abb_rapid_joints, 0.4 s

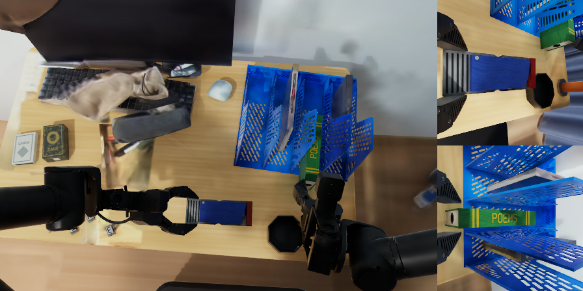R joints -91 -50 136 -139 -103 -31 -79, 392 -160 124, 65 -6 -76, -9 -100 1, 41. L joints 65 125 13 -112 47 -18 -10, 323 139 60, 12 -69 -71, -99 -1 -15, 64. Camera 148 61 1071, 34 2 -94, 6 -100 0
T_ROB_R: MoveAbsJ [-90.9,-49.6,135.7,-139.4,-102.7,-31.0,-78.9], vmax, fine, tool0;
T_ROB_R: g_MoveTo 41.3;
T_ROB_L: MoveAbsJ [64.6,124.7,12.9,-111.6,46.8,-17.8,-10.0], vmax, fine, tool0;
T_ROB_L: g_MoveTo 64.0;

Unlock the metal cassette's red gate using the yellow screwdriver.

T_ROB_R: g_MoveTo 41.7;
T_ROB_L: MoveAbsJ [66.0,126.1,9.5,-114.9,51.5,-13.0,-9.4], vmax, fine, tool0;
T_ROB_L: g_MoveTo 23.1;
